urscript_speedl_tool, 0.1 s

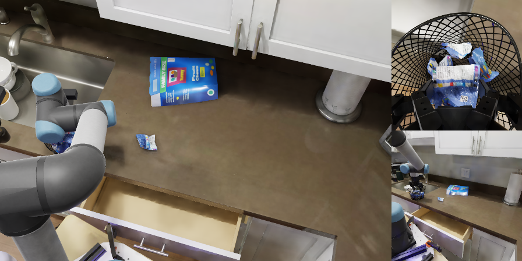R -429 1285 742, -1 100 1, 100 1 0, 67. Camera 1371, 0 86 51, 100 0 0

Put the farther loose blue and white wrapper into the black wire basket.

speedl(in_tool([0.000, 0.000, 0.019, 0.00, 0.00, 0.00]), a=5)
rq_move(76)
